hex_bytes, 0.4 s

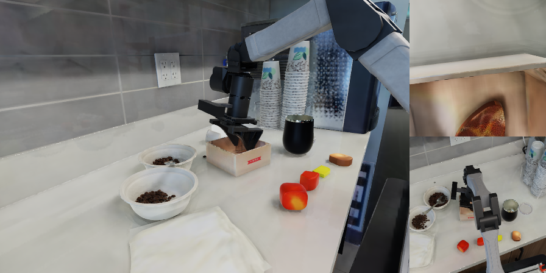R 103 237 628, -17 99 -2, -48 -6 88, 66. Camera 280, -1 31 95, 100 4 0

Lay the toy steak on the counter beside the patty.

7E77E488883D7E6808180
